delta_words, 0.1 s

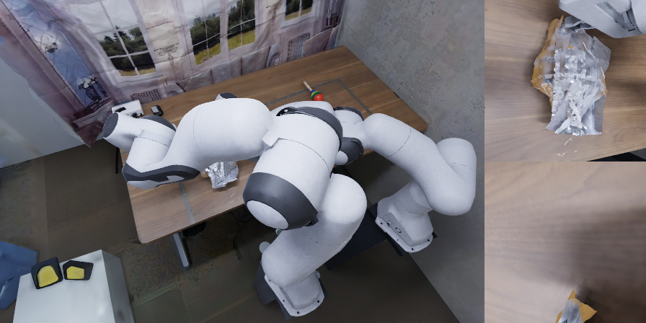R -156 960 657, -37 89 -26, 81 45 37, 0. L -209 742 458, 42 89 18, 81 -46 37, 77. Camera 1017, 0 85 52, 100 0 0

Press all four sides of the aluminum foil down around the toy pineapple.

R down 7 near 1 tipaway 0 L right 0 tipaway 0 open 1
